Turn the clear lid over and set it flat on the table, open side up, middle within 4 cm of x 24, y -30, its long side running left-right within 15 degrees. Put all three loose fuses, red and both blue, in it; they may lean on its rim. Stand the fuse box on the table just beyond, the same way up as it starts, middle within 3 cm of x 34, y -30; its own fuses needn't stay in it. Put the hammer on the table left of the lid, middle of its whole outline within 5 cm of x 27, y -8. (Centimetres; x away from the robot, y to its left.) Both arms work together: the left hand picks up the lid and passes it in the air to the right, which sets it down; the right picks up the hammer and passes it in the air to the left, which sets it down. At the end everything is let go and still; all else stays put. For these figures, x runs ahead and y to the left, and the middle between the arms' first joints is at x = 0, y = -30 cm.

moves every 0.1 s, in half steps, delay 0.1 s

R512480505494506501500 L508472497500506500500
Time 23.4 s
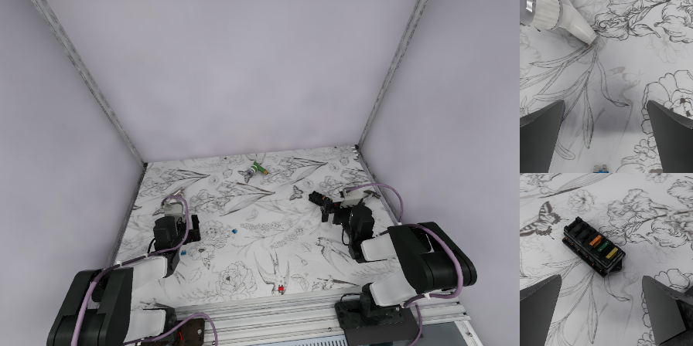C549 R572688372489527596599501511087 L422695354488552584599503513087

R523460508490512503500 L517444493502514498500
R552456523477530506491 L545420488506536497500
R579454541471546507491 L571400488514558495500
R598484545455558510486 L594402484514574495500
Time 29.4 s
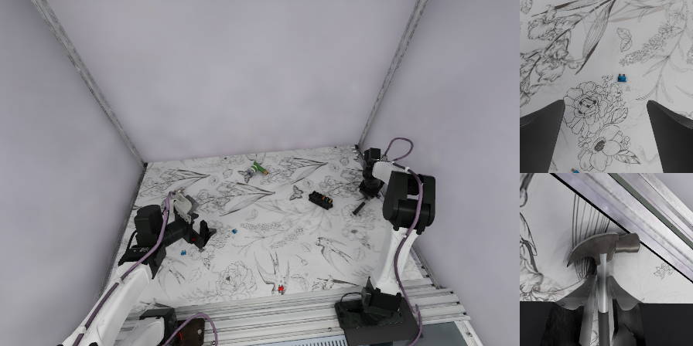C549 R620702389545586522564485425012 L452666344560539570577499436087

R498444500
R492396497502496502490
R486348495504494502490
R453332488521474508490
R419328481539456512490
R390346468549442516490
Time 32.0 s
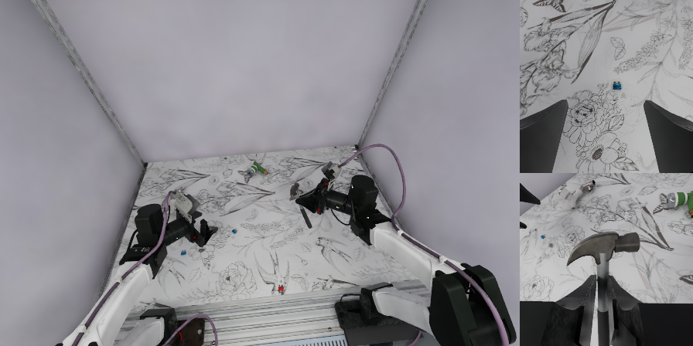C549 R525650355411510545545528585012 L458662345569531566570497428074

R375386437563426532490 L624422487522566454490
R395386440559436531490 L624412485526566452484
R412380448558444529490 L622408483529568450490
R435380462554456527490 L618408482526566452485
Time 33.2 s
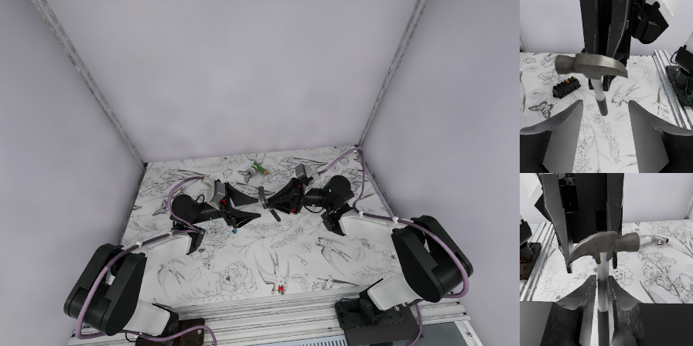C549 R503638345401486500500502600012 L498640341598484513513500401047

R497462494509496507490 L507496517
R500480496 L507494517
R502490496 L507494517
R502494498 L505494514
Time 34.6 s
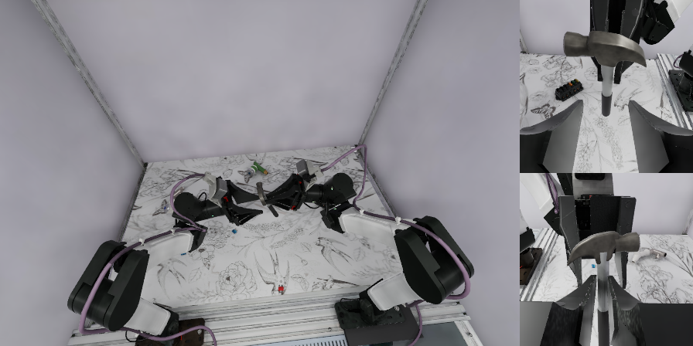C549 R502633344402483497497497600012 L501638343598483514514498401047

L547500510
L525504512
L509504513502494502500
L499504508502494502500
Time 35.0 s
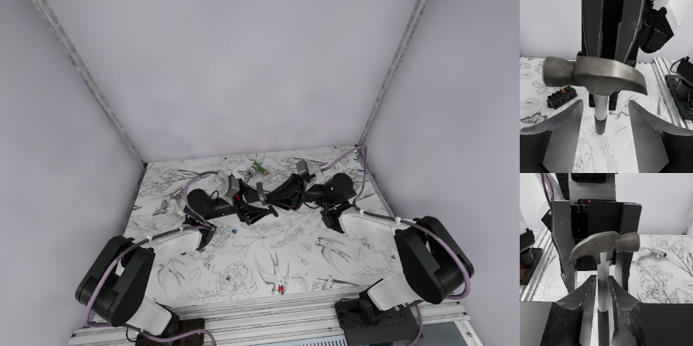C549 R502633344402483497497497600012 L508638344598484513513496401047

L497502506
L498500504504498500460
L498498502506498501460
L498498500506500501466
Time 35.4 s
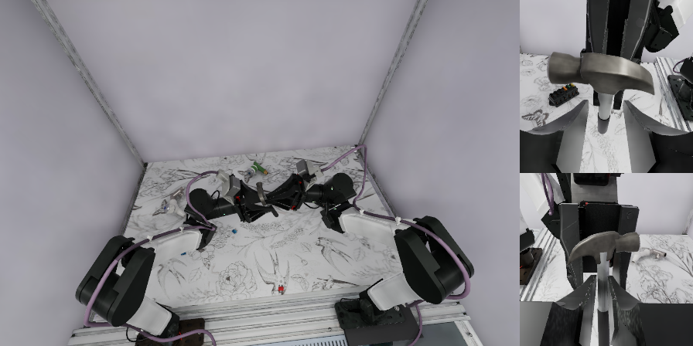C549 R502632345402483498499498600012 L507639344598484515514497401015

L498498500502500500486
R500504498 L498498500502500500486
R500502496 L498498500500500500486
R498504496
R498504496
R500504498502500498529
R500502498502500498529
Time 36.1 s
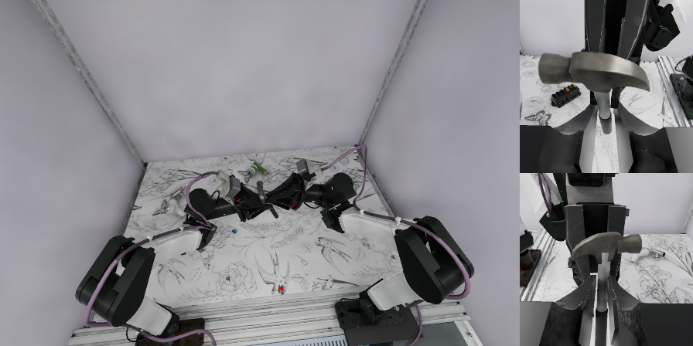C549 R502632345402483498499498600013 L507639344598484515515498401015

R500502498502500498526
R495502486498494498500 L497496506
R495502486498494498500 L497496506
R495502486498494498500 L497496506
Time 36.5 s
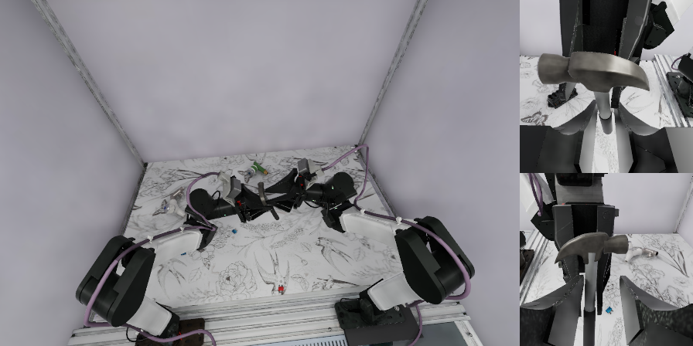C549 R503632347402483501502496600039 L508639343598485512512498401015

R495502486498494500500 L497496506
R495502486498494500500 L497496506
R495502486496494500500 L497496506
R519508488498494500500 L470506503498494504490
R545512488498494500500 L444514499495494508490
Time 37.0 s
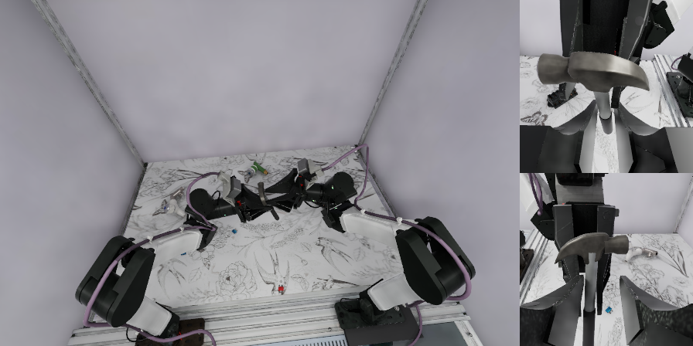C549 R503632346402483501502496600039 L508639343598485512512498401015

R561514491494490495510 L422536501482486524490
R577522497493488491510 L405560506470480541490
R560522521487496491518 L418574493463484553488
R538526529481498490512 L440586473456492560488
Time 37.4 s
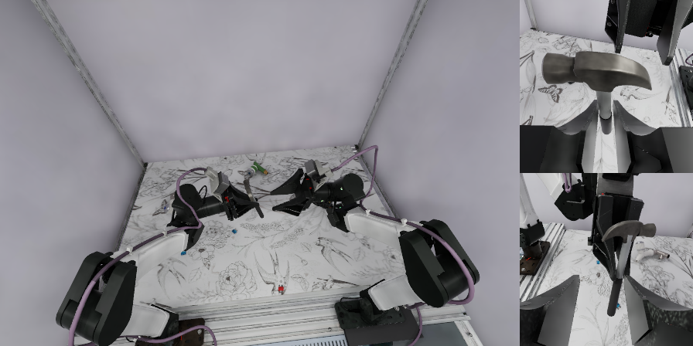C549 R510631341402485489490493599051 L494643347596500529529488405013

R517524532480504494508 L444590473452494562488
R510520541482510496500 L438594476450492564490
R510520545484516501500 L430594472450490564490
R510518549484518501500 L432588470450492562490
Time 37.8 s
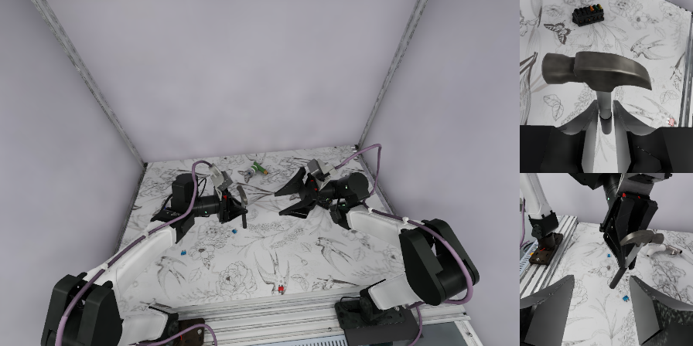C549 R511632339402489483483495598059 L484654348586537535545478414013

R509518551484518501500 L436586470448492560490
R507518551484520503500 L436588474447492557490
R508516547486518503500 L434586474447490555490
R505510537488516503500 L434578476449488554490
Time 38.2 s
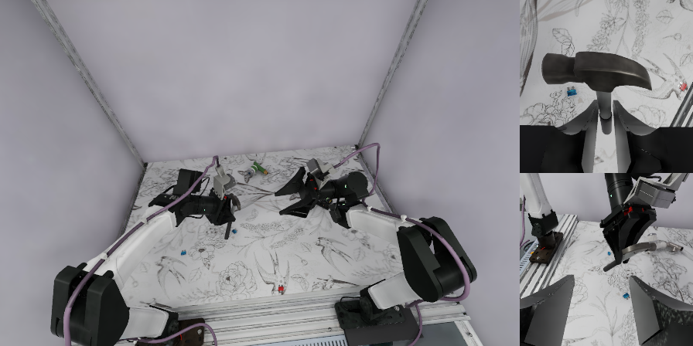C549 R512634342402489486486499599059 L473666346565570530562475425013

R502500524494512503500 L436572480449488552490
R501496512498508504500 L437568482449486552490
R499498506 L439566484449486552490
L438568480449484552490
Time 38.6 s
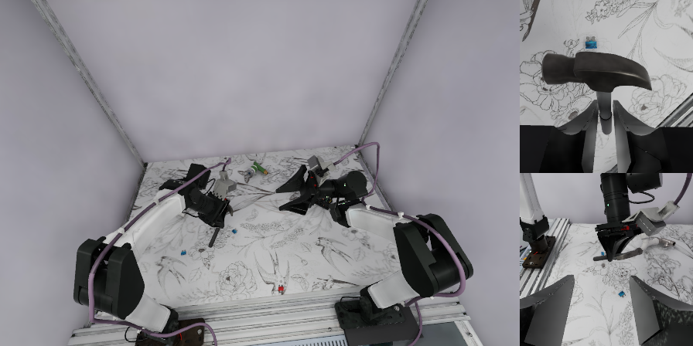C549 R512634345401487491491502600059 L461676346537591517576481438013

L438566478447480551490
L438566476447478551490
R500504498 L444570475450476548490
R500504498 L446574473452476546490
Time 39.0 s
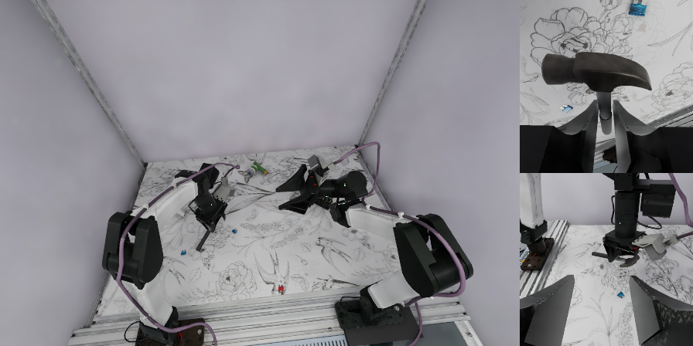C549 R512634345401487492492502600059 L451686347508600499585493449013

R500504498 L462576471461482533490
R500502498 L478576472470486519490
L494564475479492506490
L506556478486494499490
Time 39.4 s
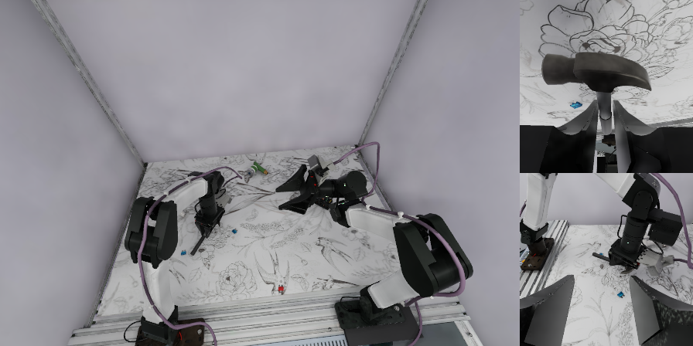C549 R512634346401487492492502600059 L444697346491599487590502456013

L510546477486496495490
L512536473486498495490
L513528471487498493490
L513522471487498493490
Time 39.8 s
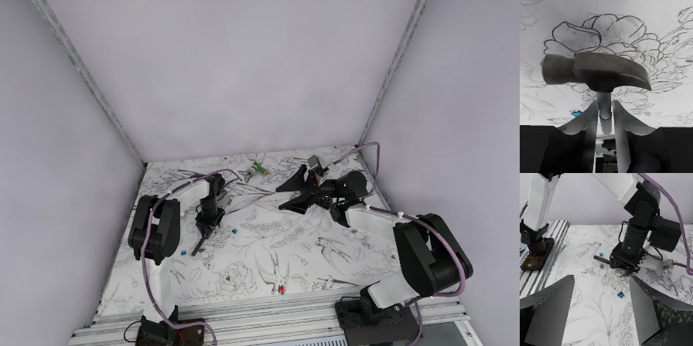C549 R512634346401487492492502600059 L444700347490599488590503456013

L513522469485498493490
L513520469485498493490
L513518471485498493490
L512514475489498493490
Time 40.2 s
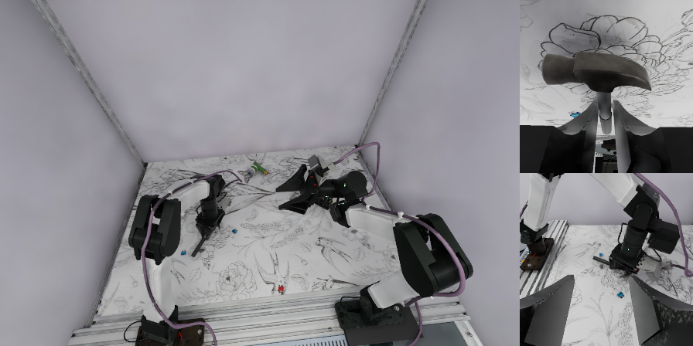C549 R512634345401487492491502600059 L444702346490598485590502457013

L510506483493498493490
L507498491496500496490
L504496496
L502494500
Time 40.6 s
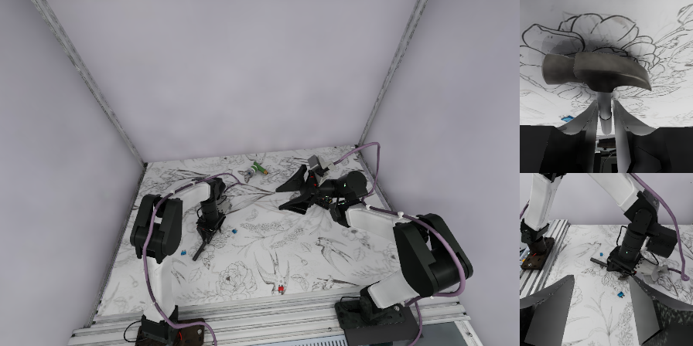C549 R512634345401487491491502600059 L445703344493598482590498457013

L500494500
L498494500
L498494500
L498494500
L498496502
L500496502
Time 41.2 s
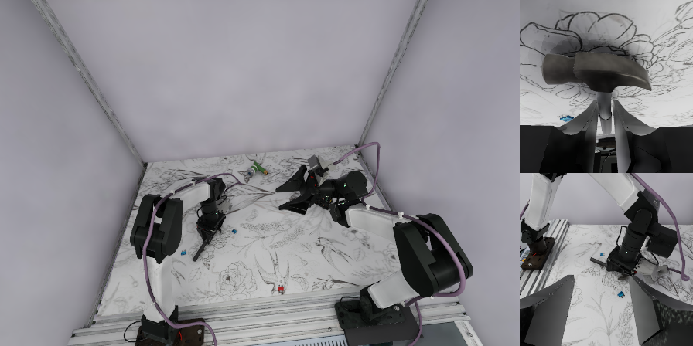C549 R512634345401487491491502600059 L445703343493598481590498457013

L500496504
L500496504
L500500504
L500504504
L500504504
L500504504
L500504504502500500526
L500504504502500500526
L500504504502500500524
L500504504
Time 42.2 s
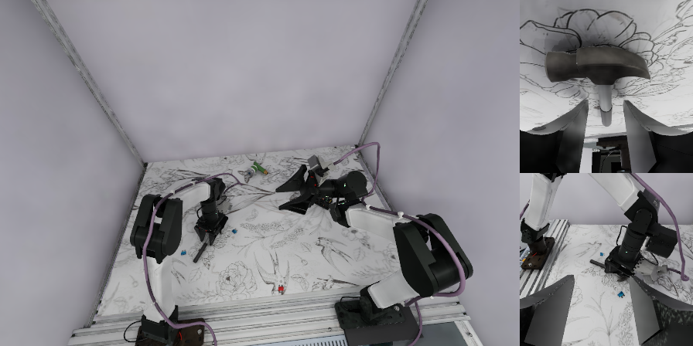C549 R512634345401487491491502600059 L445703343493598481590498458037

L500504504
L500504504
L500504504
L500504504
L500504504
L500474504
L500442502
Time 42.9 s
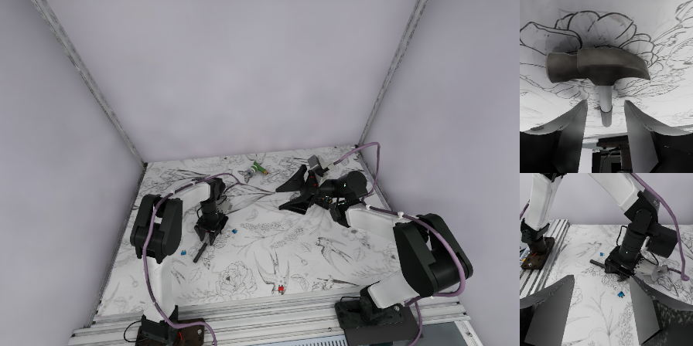C549 R512634345401487491491502600059 L445703343493598481590498457037

L514408523506500497500
L530378545515502493500
L559394584529502487507
L581426600534504483507
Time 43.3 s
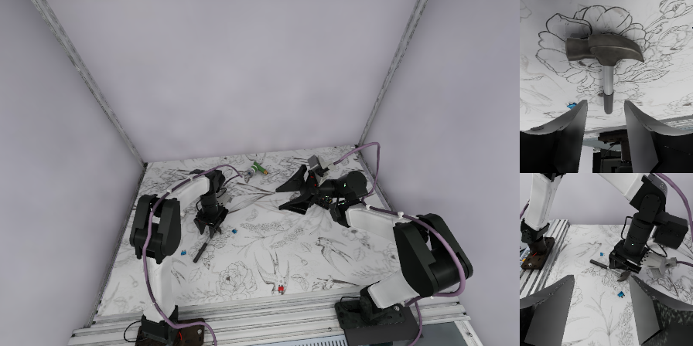C549 R512634345401487491491502600059 L448691351495599489590499457039

L601460609536504479510
L610486618534504477506
L609508624534502477509
L610514634536502475506
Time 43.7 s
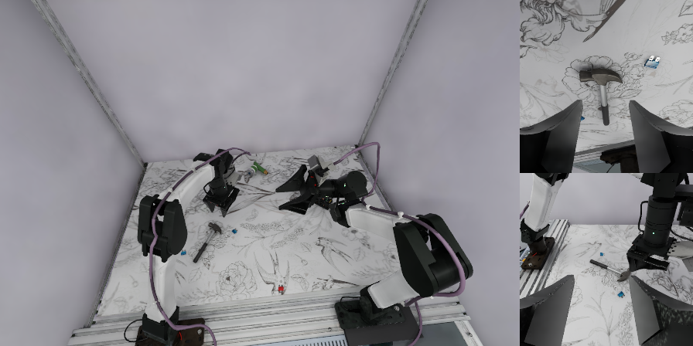C549 R512634345401487491491502600059 L461684369504600509589501454050

L612512641543502474509
L615506645545502472506
L598528617538502477505
L580550592530502481500
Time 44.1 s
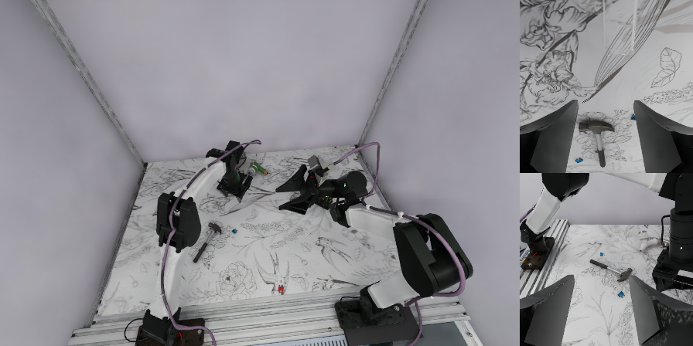C549 R512634345401487491491502600059 L474686388513595528588502453058

L553562555517502485500
L537562537511500489500
L528548525507500491500
L524534518505500492500
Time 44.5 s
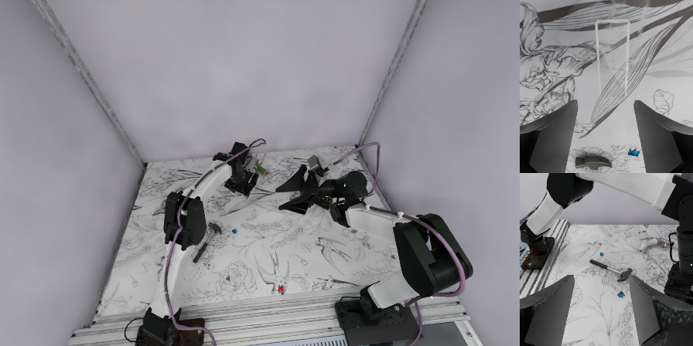C549 R512634345401487491491502600059 L478693392516593533588502453059

L525524516505500492500
L523520514503500492500
L521520510503500494500
L521522508501500494500
